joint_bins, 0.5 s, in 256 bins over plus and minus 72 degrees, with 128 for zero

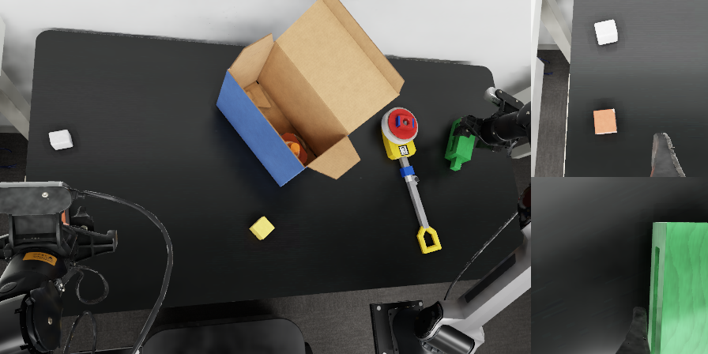R joints -33 136 -106 0 53 -5, 420 -589 47, 18 -10 -98, -48 -87 0, 64. L joints 11 58 -49 -10 53 14, 259 317 269, 57 -3 -82, -6 -100 0, 38. Camera 163 197 850, 22 -27 -94, -12 -96 25

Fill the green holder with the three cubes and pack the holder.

128 129 128 128 127 128 165 128 128 128 128 128 128 97
